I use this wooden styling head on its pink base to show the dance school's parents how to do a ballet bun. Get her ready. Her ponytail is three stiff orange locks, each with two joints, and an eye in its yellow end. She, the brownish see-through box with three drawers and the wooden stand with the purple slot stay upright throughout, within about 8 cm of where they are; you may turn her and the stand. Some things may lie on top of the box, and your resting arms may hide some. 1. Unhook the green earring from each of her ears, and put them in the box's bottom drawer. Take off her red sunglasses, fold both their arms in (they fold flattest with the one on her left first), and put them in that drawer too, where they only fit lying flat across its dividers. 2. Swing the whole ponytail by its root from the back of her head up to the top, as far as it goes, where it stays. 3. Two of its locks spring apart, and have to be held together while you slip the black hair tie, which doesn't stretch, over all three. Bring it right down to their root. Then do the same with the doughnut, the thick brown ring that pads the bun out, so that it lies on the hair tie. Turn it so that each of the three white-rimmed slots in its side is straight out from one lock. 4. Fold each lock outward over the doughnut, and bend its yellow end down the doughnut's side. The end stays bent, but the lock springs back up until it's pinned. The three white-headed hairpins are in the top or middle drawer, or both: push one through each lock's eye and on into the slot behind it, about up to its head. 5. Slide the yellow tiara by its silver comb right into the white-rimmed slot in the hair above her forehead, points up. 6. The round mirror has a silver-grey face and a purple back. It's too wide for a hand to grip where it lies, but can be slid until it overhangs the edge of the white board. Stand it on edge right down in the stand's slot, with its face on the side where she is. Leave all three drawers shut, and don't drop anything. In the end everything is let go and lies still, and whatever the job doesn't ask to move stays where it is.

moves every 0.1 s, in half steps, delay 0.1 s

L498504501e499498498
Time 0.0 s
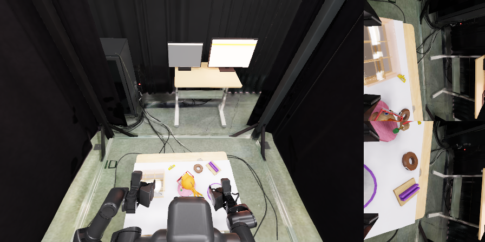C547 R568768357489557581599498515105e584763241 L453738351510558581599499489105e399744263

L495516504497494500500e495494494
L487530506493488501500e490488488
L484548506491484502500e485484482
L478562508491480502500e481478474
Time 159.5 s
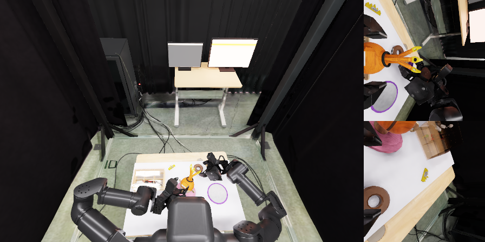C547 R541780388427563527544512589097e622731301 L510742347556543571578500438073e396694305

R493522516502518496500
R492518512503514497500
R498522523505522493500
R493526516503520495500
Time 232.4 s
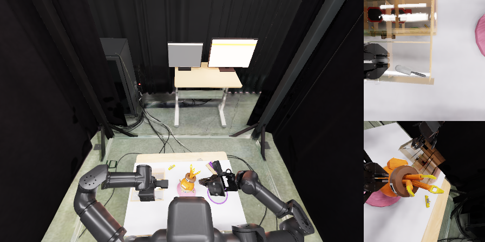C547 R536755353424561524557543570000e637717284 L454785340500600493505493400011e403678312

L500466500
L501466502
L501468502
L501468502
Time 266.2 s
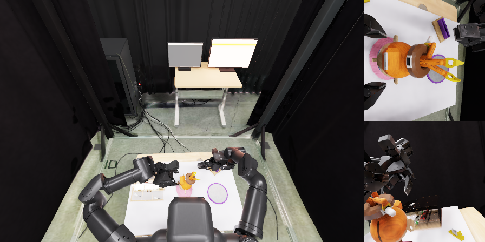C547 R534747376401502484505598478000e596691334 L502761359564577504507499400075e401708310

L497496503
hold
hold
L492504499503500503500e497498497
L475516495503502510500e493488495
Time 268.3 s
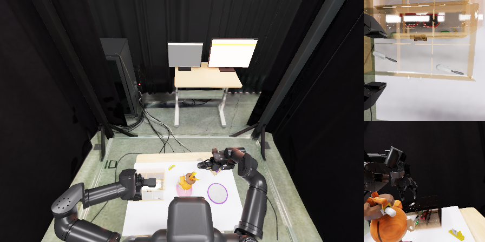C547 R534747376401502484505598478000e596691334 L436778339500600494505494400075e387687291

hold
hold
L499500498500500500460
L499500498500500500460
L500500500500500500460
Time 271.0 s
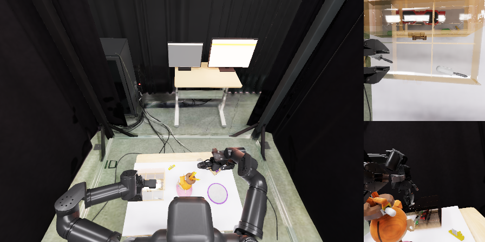C547 R534747376401502484505598478000e596691334 L436783339500600494505494400022e388689292

L501506502
L501506502
L501504502
L501504502
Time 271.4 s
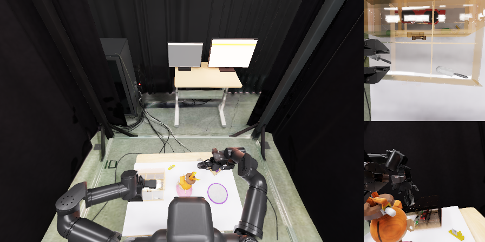C547 R534747376401502484505598478000e596691334 L436784339500600494505494400022e388689293

L501504502
L503506500
L503506500
L500506500
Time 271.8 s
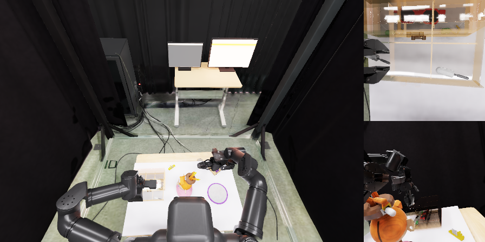C547 R534747376401502484505598478000e596691334 L436785339500600494505494400022e388690293

L500506500
L500506500
L500502500500500500495
L500500500500500500495
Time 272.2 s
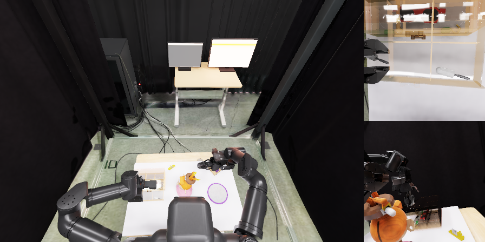C547 R534747376401502484505598478000e596691334 L436786339500600494505494400022e388690293

L502500499500500500490
L502500499500500500491
L500500500500500500492
L500500500500500500494
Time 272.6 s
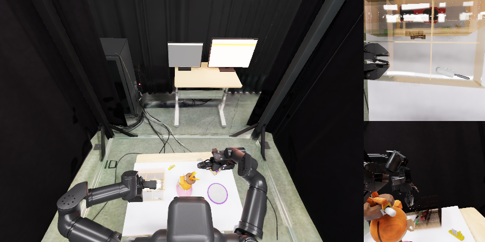C547 R534747376401502484505598478000e596691334 L436786339500600494505494400011e388690293

L500500500500500500495
L500500500500500500495
hold
hold
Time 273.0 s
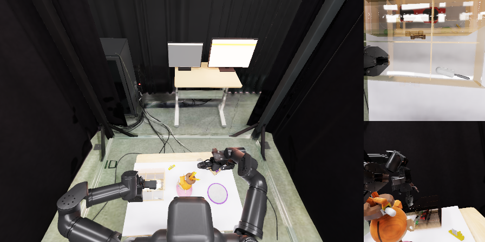C547 R534747376401502484505598478000e596691334 L436786339500600494505494400003e388690293

hold
L500500500500500500519
L500500500500500500519
L500500500500500500515
L500500500500500500505
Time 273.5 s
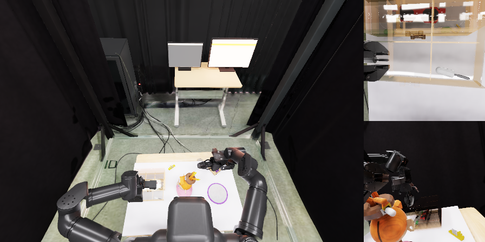C547 R534747376401502484505598478000e596691334 L436786339500600494505494400018e388690293

hold
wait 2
L500490500
L500482500
L498476501
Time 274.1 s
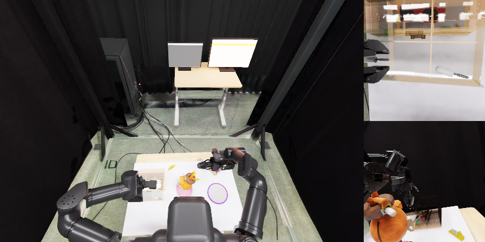C547 R534747376401502484505598478000e596691334 L437785339500600494505494400021e388690293

L498476501
L493484501
L486492499499500498500
L485496497
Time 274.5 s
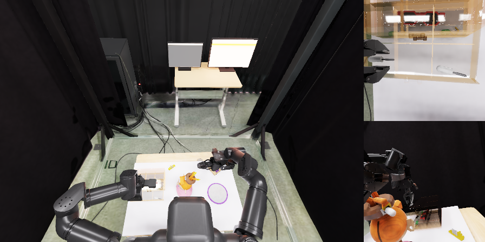C547 R534747376401502484505598478000e596691334 L436781339500600494505494400021e387688291

L484496500
L487496500498500501500
L487496500
L490498501
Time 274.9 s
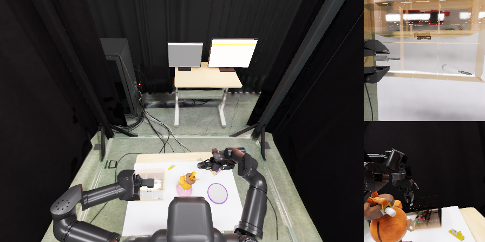C547 R534747376401502484505598478000e596691334 L433780338500600493505493400021e386688289

L490498501497498500500
L492498499
L490498501
L492500499
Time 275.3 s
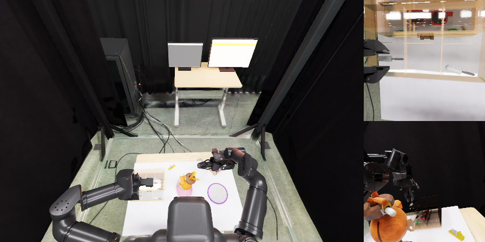C547 R534747376401502484505598478000e596691334 L432780338500600491505491401021e386688288

L493500501
L493498501
L492498499
L493498498
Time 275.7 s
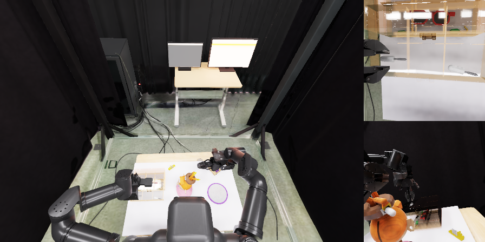C547 R534747376401502484505598478000e596691334 L430780338500600491505491401021e385688287

L494498500
L494498500499500498500
L492500499
L492500499
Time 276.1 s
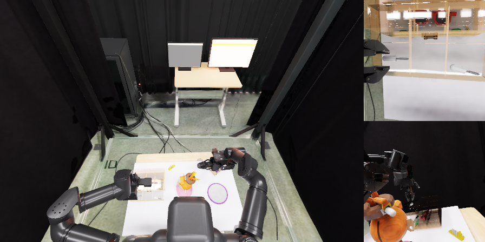C547 R534747376401502484505598478000e596691334 L429779338501600491505491401021e385688286

L494500500
L496500501498500501500
hold
hold
